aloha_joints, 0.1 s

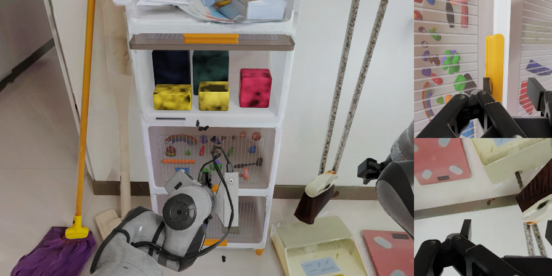R joints 7 -74 3 -153 -8 107 22, 285 -376 406, 48 -12 -87, 25 97 0, 89. L joints 15 -45 -72 -157 -43 177 -110, 401 48 249, 78 -16 -61, -62 0 -79, 50. Camera -322 33 947, 83 2 -56, 3 -100 0
[0.262, -0.786, -1.257, -2.732, -0.744, 3.081, -1.925, 0.56, 0.114, -1.288, 0.054, -2.671, -0.146, 1.871, 0.376, 1.00]

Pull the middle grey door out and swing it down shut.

[0.187, -0.875, -1.211, -2.754, -0.753, 3.002, -1.945, 0.56, 0.114, -1.288, 0.054, -2.671, -0.146, 1.871, 0.376, 1.00]
